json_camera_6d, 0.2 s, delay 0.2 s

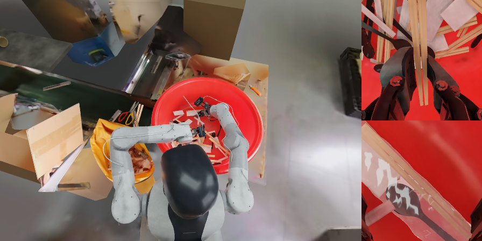R 149 -78 1486, -50 -6 86, 65 -69 32, 122. L 42 130 1234, 11 27 96, 26 92 -29, 12. Camera 1257, 0 -50 -87
{"right": {"position": [0.149, -0.078, 1.486], "rotation": [-0.574, -0.723, -0.384, 0.649, -0.688, 0.325], "gripper": 0.122}, "left": {"position": [0.042, 0.130, 1.234], "rotation": [0.959, -0.280, -0.037, 0.258, 0.923, -0.286], "gripper": 0.012}}

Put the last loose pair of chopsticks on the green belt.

{"right": {"position": [0.150, -0.074, 1.488], "rotation": [-0.577, -0.724, -0.378, 0.649, -0.687, 0.326], "gripper": 0.122}, "left": {"position": [0.037, 0.122, 1.226], "rotation": [0.958, -0.283, -0.038, 0.261, 0.922, -0.285], "gripper": 0.000}}
